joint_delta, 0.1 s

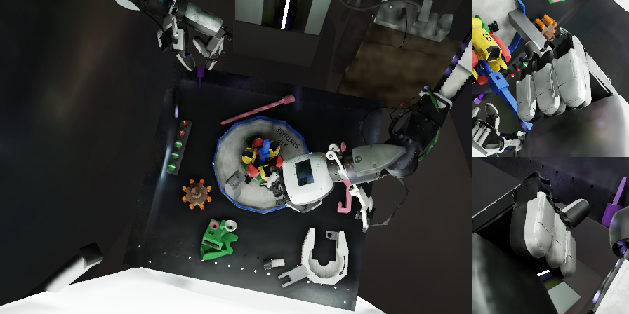R joints -86 -44 40 -40 65 -120, 241 -171 42, 49 11 -87, 20 -98 0, 23, tips 19 97 72, 20 48 77, 16 74 8, 35 72 0, 52 73 -14. L joints 9 -69 88 -69 44 154, 498 105 127, -31 -25 -92, 52 -85 6, 89, tips 30 -127 71, 26 -12 75, 20 -72 11, 36 -69 -3, 50 -67 -14. Camera 735 22 1182, -25 -5 -97, -22 98 0

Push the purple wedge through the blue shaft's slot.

R498495504502501499506t500499500i500501500r500500500 L500500500500500500506t500501500i500499500
